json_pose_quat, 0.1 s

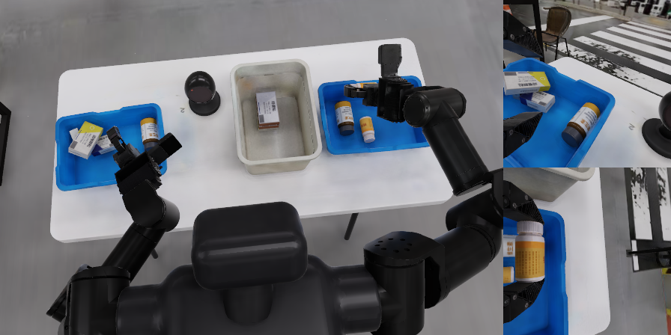R 587 -371 172, 61 6 -79, -1 -100 -9, 75. L 497 308 166, 74 32 -60, -45 -42 -79, 76. Camera -43 -14 1296, 35 -2 -94, -10 -100 -2
{"right": {"position": [0.587, -0.371, 0.172], "rotation": [0.039, -0.946, 0.020, -0.321], "gripper": 0.075}, "left": {"position": [0.497, 0.308, 0.166], "rotation": [0.349, -0.792, 0.412, -0.284], "gripper": 0.076}}

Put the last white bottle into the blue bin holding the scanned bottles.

{"right": {"position": [0.590, -0.419, 0.118], "rotation": [0.010, -0.946, 0.010, -0.323], "gripper": 0.034}, "left": {"position": [0.504, 0.356, 0.151], "rotation": [0.277, -0.850, 0.356, -0.272]}}
